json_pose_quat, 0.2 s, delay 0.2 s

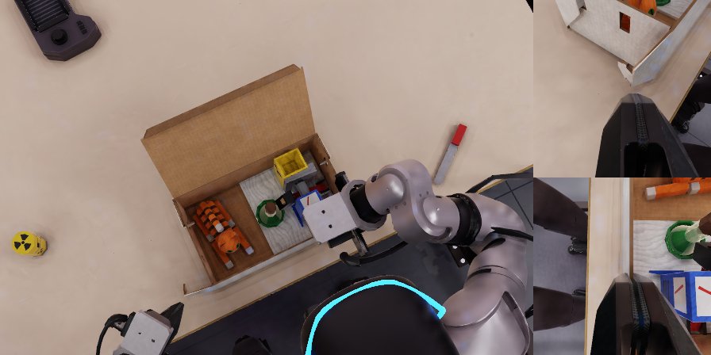R 186 -49 74, -4 58 -81, 100 3 -3, 2. L 171 184 66, 48 -65 -58, -80 -60 1, 0. Camera 123 67 918, 20 -9 -98, -41 -91 0
{"right": {"position": [0.186, -0.049, 0.074], "rotation": [0.228, -0.668, -0.679, -0.203], "gripper": 0.002}, "left": {"position": [0.171, 0.184, 0.066], "rotation": [0.210, 0.797, -0.396, 0.404], "gripper": 0.000}}

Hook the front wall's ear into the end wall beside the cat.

{"right": {"gripper": 0.000}, "left": {"position": [0.185, 0.163, 0.068], "rotation": [0.209, 0.793, -0.400, 0.409]}}
